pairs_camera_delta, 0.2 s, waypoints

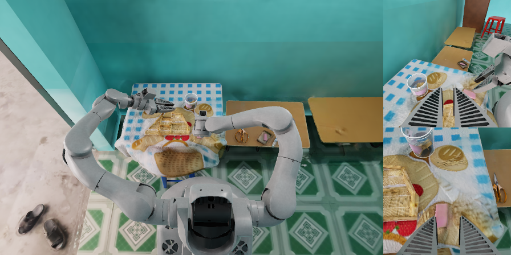R 63 28 1373, 5 11 99, 100 5 -5, 43. L -107 -113 1280, 78 5 62, 33 81 -48, 21. Camera 1502, -2 -51 -86

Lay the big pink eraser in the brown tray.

R: position x=-10 y=-1 z=-3 rotation rx=+0.1 ry=-0.4 rz=+0.3 grip=+1 | L: position x=+0 y=+0 z=+0 rotation rx=-0.1 ry=+0.0 rz=+0.0 grip=+1
